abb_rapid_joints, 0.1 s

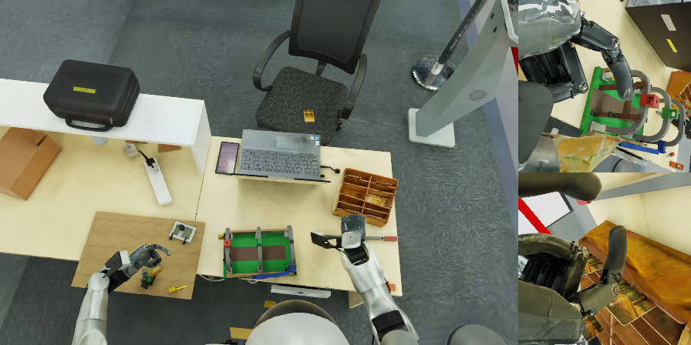R joints -39 -14 31 -71 73 39 27, 479 -285 65, 3 -36 -93, 100 6 1, 26, tips 27 110 125, 18 142 135, 2 107 74, -19 110 78, -39 109 74. L joints -9 39 0 -75 18 -56 -33, 306 336 239, -26 -97 0, -95 26 17, 35, tips 55 -110 116, 59 -151 129, 28 -105 68, 7 -114 72, -12 -119 68. Camera 74 43 1320, 46 1 -89, 5 -100 1
T_ROB_R: MoveAbsJ [-39.3,-14.1,30.5,-70.9,72.6,39.2,27.3], vmax, fine, tool0;
T_ROB_R: g_MoveTo 25.6;
T_ROB_R: Set_thumb [27.2,109.8,125.5];
T_ROB_R: Set_index [18.1,141.5,134.8];
T_ROB_R: Set_middle [2.0,107.1,74.0];
T_ROB_R: Set_ring [-19.5,110.0,77.8];
T_ROB_R: Set_little [-39.5,108.6,74.2];
T_ROB_L: MoveAbsJ [-8.9,38.8,-0.1,-75.2,18.0,-55.5,-32.6], vmax, fine, tool0;
T_ROB_L: g_MoveTo 35.0;
T_ROB_L: Set_thumb [55.3,-109.5,116.5];
T_ROB_L: Set_index [59.3,-151.2,129.5];
T_ROB_L: Set_middle [28.4,-105.2,67.6];
T_ROB_L: Set_ring [7.3,-114.3,72.1];
T_ROB_L: Set_little [-12.4,-119.5,68.2];

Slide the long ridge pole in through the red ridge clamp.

T_ROB_R: MoveAbsJ [-39.9,-13.5,30.3,-67.7,73.1,37.2,27.3], vmax, fine, tool0;
T_ROB_R: g_MoveTo 23.2;
T_ROB_R: Set_index [18.1,141.6,134.8];
T_ROB_R: Set_ring [-19.5,110.0,77.7];
T_ROB_L: g_MoveTo 39.8;
T_ROB_L: Set_thumb [55.3,-110.0,116.2];
T_ROB_L: Set_index [59.1,-150.5,129.4];
T_ROB_L: Set_ring [7.3,-114.3,71.9];
T_ROB_L: Set_little [-12.4,-119.5,68.1];
